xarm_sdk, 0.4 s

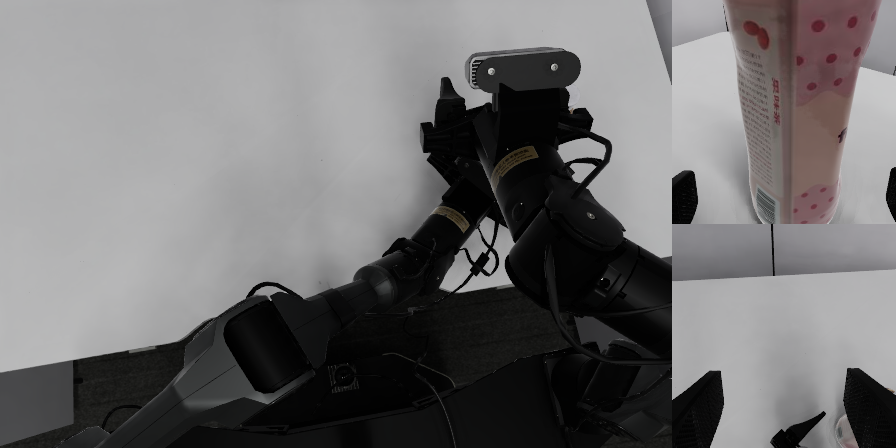R 315 -175 333, 81 -7 -59, -8 -100 1, 65. L 312 -270 69, 61 -74 -29, -78 -63 -1, 99. Camera 103 5 865, 19 -3 -98, -17 -99 0
right.set_servo_cartesian([315.5, -175.1, 332.6, 178.7, -54.1, -3.3])
right.set_gripper_position(555)
left.set_servo_cartesian([311.5, -270.1, 68.9, -178.8, -73.3, -52.0])
left.set_gripper_position(850)

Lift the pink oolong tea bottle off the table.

right.set_servo_cartesian([315.4, -175.1, 332.5, 178.7, -54.1, -3.3])
right.set_gripper_position(550)
left.set_servo_cartesian([334.9, -301.9, 63.5, -178.4, -73.1, -52.6])
left.set_gripper_position(816)
